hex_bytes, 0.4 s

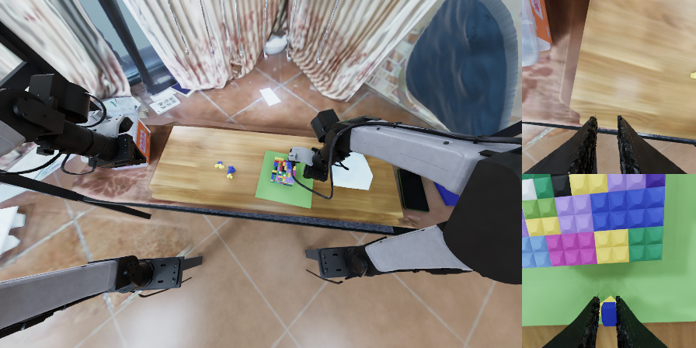R 174 530 232, -16 99 0, 29 4 96, 16. L -347 421 226, 11 97 22, 98 -15 14, 20. Camera 555, 1 92 40, 100 -2 0

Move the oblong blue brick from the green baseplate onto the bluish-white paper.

7E48007E07FF7FF805B5D8108047F3814810805C87
